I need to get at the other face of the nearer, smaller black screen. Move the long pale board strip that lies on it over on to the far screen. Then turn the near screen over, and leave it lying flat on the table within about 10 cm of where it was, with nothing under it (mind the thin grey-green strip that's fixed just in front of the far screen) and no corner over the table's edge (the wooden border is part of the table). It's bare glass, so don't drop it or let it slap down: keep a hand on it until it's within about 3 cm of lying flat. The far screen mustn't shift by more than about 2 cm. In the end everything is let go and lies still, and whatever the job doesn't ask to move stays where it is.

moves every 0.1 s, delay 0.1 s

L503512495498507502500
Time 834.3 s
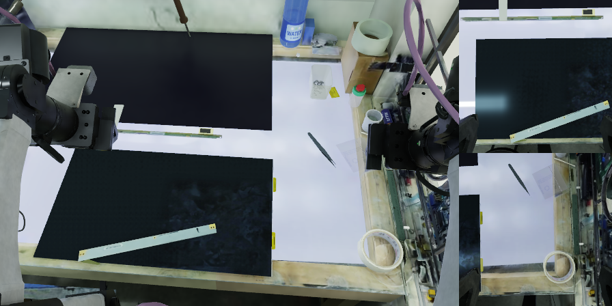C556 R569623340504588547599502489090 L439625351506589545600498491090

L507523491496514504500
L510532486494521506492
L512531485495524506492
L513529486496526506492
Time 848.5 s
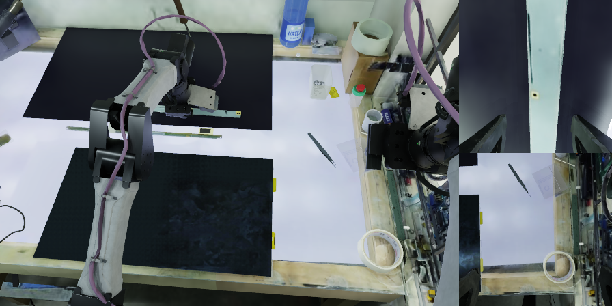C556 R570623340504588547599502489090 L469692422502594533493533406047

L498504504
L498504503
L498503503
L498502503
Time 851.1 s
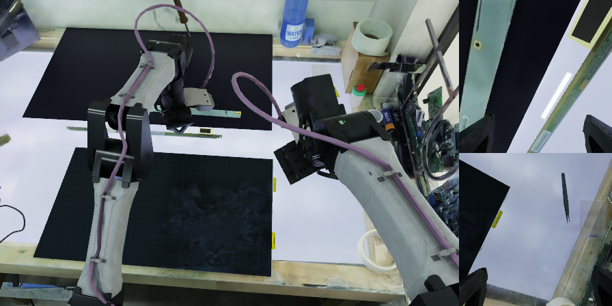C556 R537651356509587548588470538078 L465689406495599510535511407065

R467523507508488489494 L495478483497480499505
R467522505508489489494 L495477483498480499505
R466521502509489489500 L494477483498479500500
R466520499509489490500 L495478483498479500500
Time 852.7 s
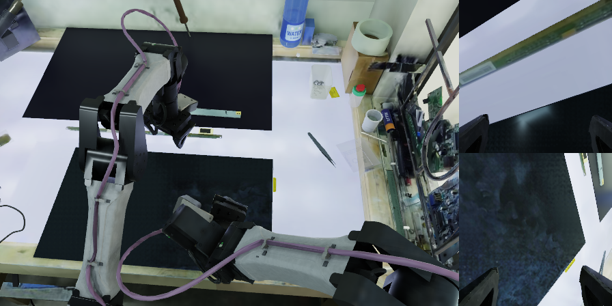C556 R493679336500568574535431563061 L460687391491599490588503453074

R485510474515489496500 L494479487501478501500
R489509475514490496500 L495480487501480500500
R490508473515490497494 L495481487500479499506
R491505472516489498494 L495482484499477498506
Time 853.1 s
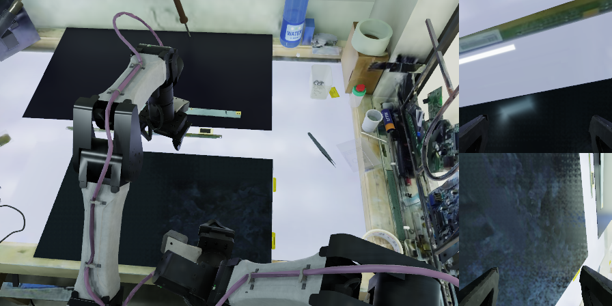C556 R488683326491560580522423560058 L458687387491599487595504469076

R494504475514491499500 L496482486500480498500
R497503473515490499500 L496482483499479498500
R499501471516489500500 L497482482499478498500
R501500476514491500500 L498482486499481498500
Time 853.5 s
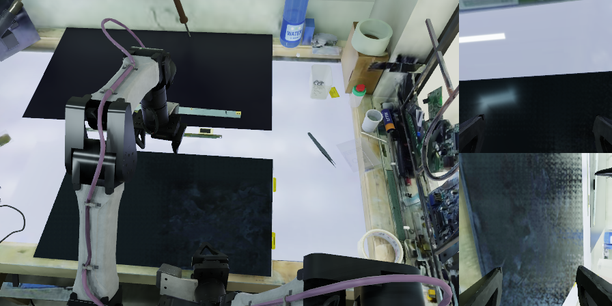C556 R485686314480551584511416553055 L456686382495598482599503488079

R504499474515490501494 L497483485499479498500
R506497472517489503494 L497484483498477497500
R507497478515492502500 L498485484498481498500
R510494476515490504500 L498484484498480497505
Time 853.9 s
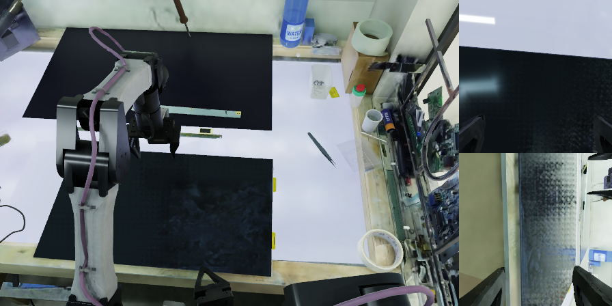C556 R486688303466541585500410544050 L454687377500597477600501507079

R511490476516490506500 L499485482498478497505
R508504484513492505500 L499485476496475496500
R499517498509497504500 L499485476496473496500
R491521514506503505500 L500485478496472495500
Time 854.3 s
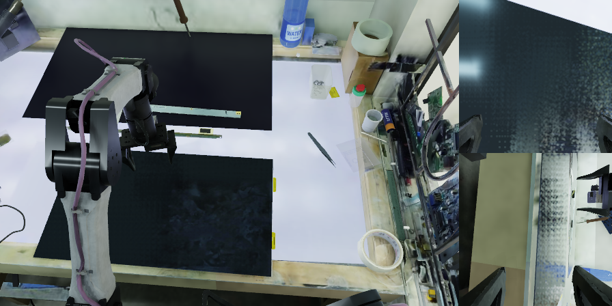C556 R488692296456533584495406534050 L452687371508596471596500528084

R486516517503503507500 L501487477496472495500
R482505519502501509500 L502487477495472495505
R479498518500500510500 L503487478495473495505
R481493511500498508500 L504487487498480496500
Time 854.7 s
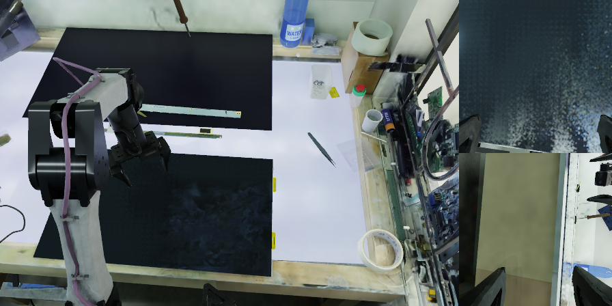C556 R486699304460530587496405531050 L451687362519593468586500552088

R485492504500498507500 L504491494499487497500
R490493499500497505500 L504496499500493498500
R496498499 L503500498499495499500
L502502496498497500500
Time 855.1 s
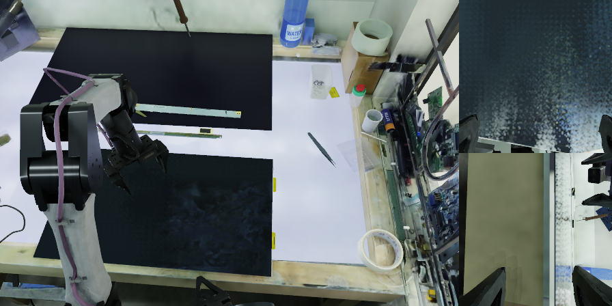C556 R483697305457527586502405531050 L451687361524592469581499559088

L502502496498497500500
L502503496497498500500
R502501500 L502505495497498499500
R502501500 L501505494496498499500
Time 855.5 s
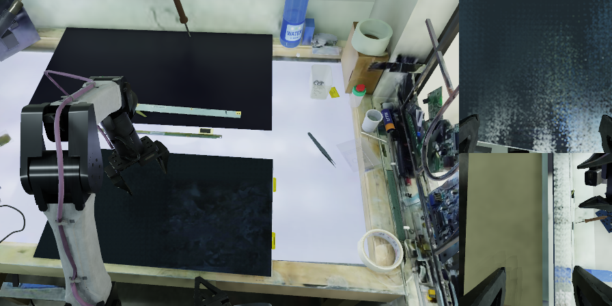C556 R482697305456527586502405531050 L451688362524592470580499560088

L502507494495498499500
L501507494495498500500
L501505494496498500500
L501502494496498500500
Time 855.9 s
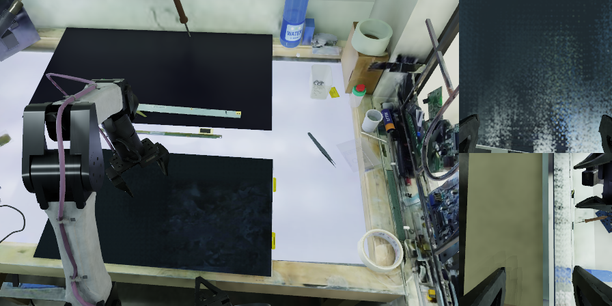C556 R483697305456527586502405531050 L452691361524592469580499560088

L501500494496498500500
L501500495496499500500
L501500495497499499500
L501499495497499499500
L501499495497499500500
L501499494496499500500
L501499494496499500500
L501499494496499499500
L501499494496499499500
L501499494496499500500
L501499494496499500500
L501503494496499499500
L501507494496499499500
L501511494497499500500
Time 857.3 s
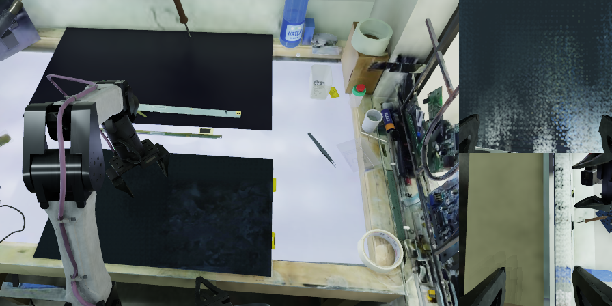C556 R483697305456527586502405531050 L452692361524592469580499560088

L501512494497499500500
L501512495497499500500
L501513497497499500500
L504510493497499500500
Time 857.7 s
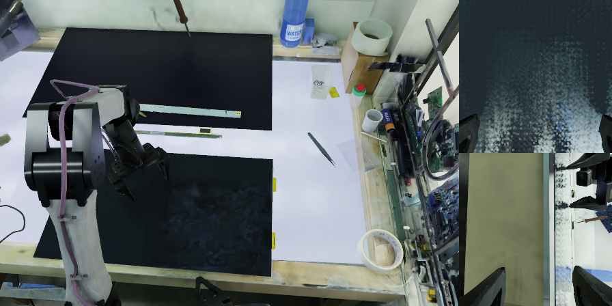C556 R483697305456527586502405531050 L452694361524592468580500560088

L507509489497499500500
L510509486497499499500
L511509485
L513509488
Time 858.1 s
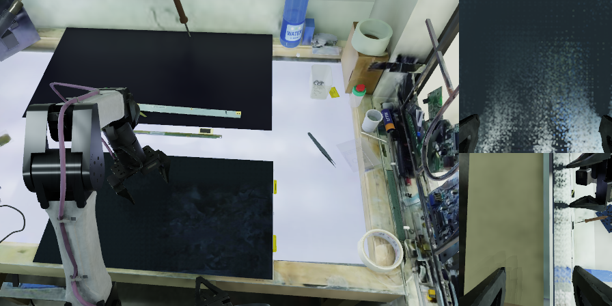C556 R483697305456527586502405531050 L452695357525591467579501561088

L514509489
L515509490
L515509490
L514509490
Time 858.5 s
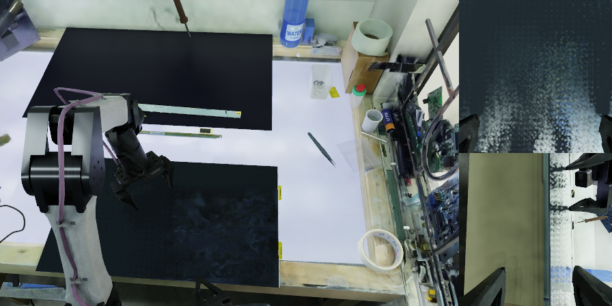C556 R483697305456527586502405531050 L455695354525591466579501561088

L514509490
L514509490
L513509490
L513509491
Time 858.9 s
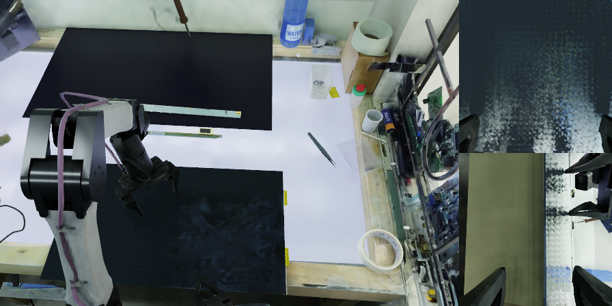C556 R483697305456527586502405531050 L458695350525590466579501561088

L511509493
L510509494
L510509494
L510509494
